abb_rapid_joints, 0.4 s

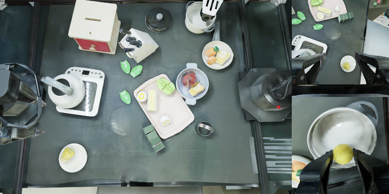R joints -56 11 18 0 59 -35, 314 -257 65, 2 0 -100, 94 -33 2, 32. L joints -30 -38 29 12 68 -45, -98 225 283, -10 -54 -83, -96 -16 22, 59. Camera -141 -11 708, 20 -1 -98, -2 -100 1
T_ROB_R: MoveAbsJ [-56.2,10.9,18.4,0.0,58.7,-35.4], vmax, fine, tool0;
T_ROB_R: g_MoveTo 32.5;
T_ROB_L: MoveAbsJ [-30.1,-38.4,29.0,11.8,67.8,-44.9], vmax, fine, tool0;
T_ROB_L: g_MoveTo 59.0;

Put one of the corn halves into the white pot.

T_ROB_R: MoveAbsJ [-57.0,14.6,21.5,0.2,53.2,-36.2], vmax, fine, tool0;
T_ROB_R: g_MoveTo 45.3;
T_ROB_L: MoveAbsJ [-36.4,-27.4,29.1,11.1,71.5,-61.8], vmax, fine, tool0;
